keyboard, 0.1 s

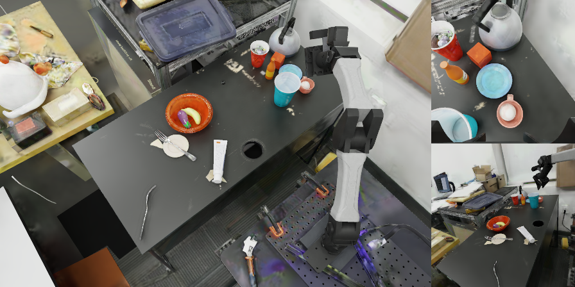R 369 928 773, -11 78 62, 98 -1 19, 51. Camera 1071, 1 89 46, 100 -1 0

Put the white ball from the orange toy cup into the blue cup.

> r1 x1
